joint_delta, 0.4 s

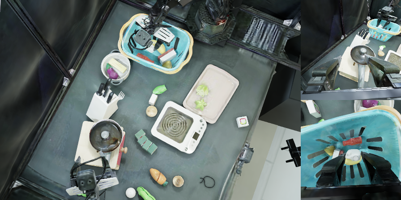R joints -44 -17 47 16 42 -41, 174 -235 96, 9 35 -93, 98 -21 2, 40. L joints 37 -57 66 -1 11 0, 165 247 222, 55 -75 -37, -80 -60 3, 62. Camera -47 257 1250, 11 -24 -96, -91 -41 0

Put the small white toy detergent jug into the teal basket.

R499527514515472486460
